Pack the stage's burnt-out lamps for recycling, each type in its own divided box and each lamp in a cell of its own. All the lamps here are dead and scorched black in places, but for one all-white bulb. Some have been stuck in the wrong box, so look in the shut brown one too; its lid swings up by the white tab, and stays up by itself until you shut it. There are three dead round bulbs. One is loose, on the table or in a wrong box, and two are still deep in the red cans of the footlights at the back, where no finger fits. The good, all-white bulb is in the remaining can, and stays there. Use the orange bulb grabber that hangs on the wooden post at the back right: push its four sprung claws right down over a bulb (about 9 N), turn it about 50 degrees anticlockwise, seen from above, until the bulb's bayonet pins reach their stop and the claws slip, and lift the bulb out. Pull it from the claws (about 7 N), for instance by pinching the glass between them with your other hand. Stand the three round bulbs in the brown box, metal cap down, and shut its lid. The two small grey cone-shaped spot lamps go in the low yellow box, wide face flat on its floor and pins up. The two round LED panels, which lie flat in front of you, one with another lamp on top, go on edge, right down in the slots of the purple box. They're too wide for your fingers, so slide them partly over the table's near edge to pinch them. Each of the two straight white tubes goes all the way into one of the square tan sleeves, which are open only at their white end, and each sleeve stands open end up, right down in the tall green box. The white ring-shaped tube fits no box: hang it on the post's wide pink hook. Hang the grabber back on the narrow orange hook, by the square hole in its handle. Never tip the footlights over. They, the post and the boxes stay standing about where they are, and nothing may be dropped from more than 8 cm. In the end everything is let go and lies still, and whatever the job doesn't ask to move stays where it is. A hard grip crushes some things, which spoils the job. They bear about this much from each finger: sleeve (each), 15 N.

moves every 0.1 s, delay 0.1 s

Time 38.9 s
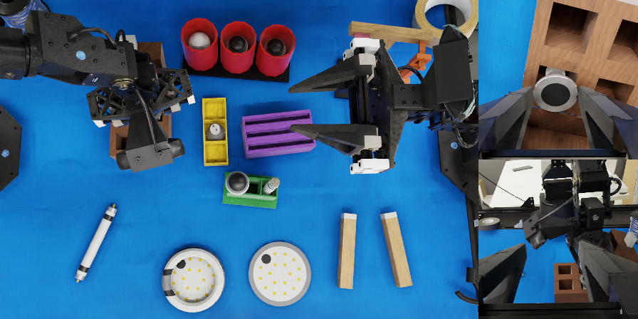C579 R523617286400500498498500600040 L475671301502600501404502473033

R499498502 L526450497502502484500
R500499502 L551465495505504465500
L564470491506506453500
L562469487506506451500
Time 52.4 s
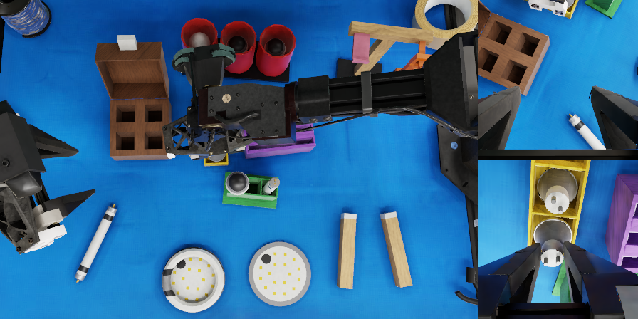C579 R502680287500600500598500518016 L460638271558577528543500410052

R500504499
R500502499
hold
hold
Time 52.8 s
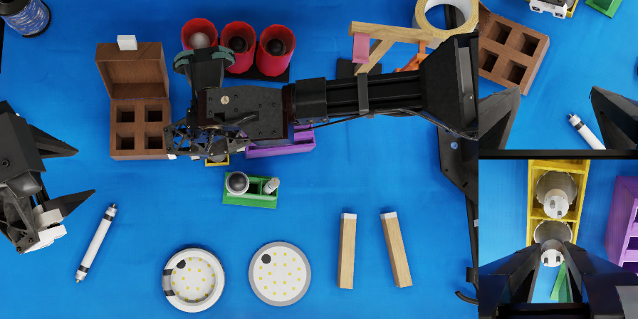C579 R502681287500600500598500518016 L460638271558577528543500410052

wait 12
R500502499
R499503499
R499505499499499501500
R500506500
R500505499
R503505499
R503504499500499499517
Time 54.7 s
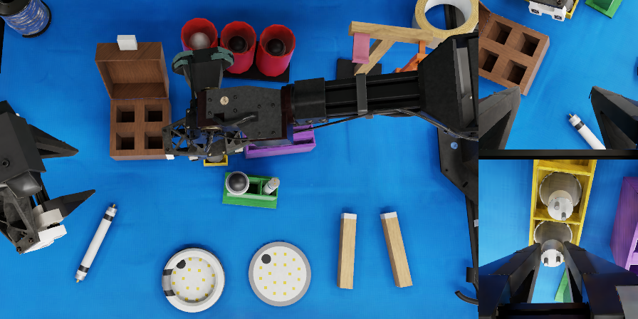C579 R501682287499600499598501518016 L460638271558577528543500410052

R504504500500499499517
R504504499500499499512
R503504501
hold
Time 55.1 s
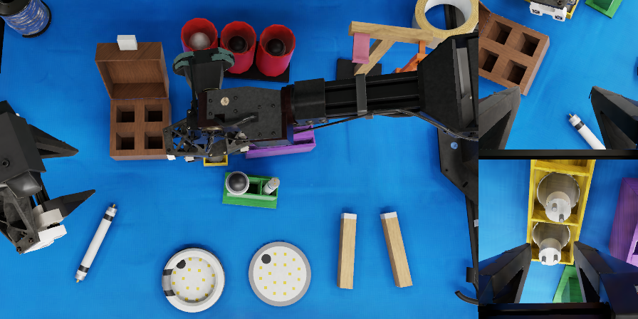C579 R501682287499600500598501518032 L460638271558577528543500410052

hold
R501501499
R500501500
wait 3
R498489500500500502500
R495477501500500503500
R511460500503502499500
R527444498507504496500
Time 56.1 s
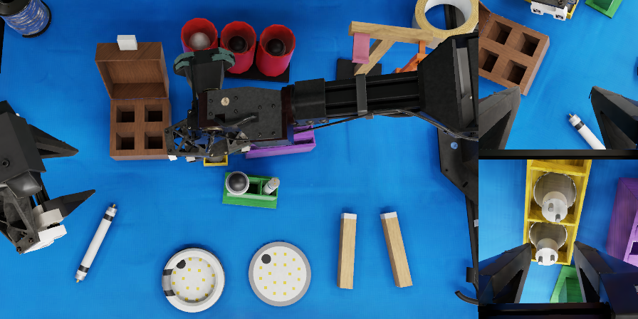C579 R503680288501600500598499518032 L460638271558577528543500410052

R549449497513507494500 L515500499502495498500
R567466496518509492500 L530501496504491497500
R577478500522508493500 L552506493506487493500
R579482505523508494500 L567512492507484491500
